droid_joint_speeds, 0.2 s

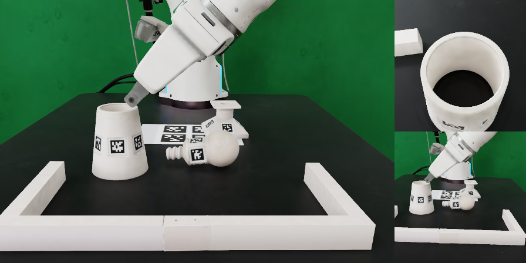R joints 4 17 -3 -136 -56 126 10, 453 -87 125, -12 -68 -73, -98 17 0, 79. Camera 989 -35 231, -95 5 -30, 4 100 2

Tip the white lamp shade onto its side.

[0.02, 0.02, -0.01, 0.03, -0.04, -0.09, 0.02, 0.00]
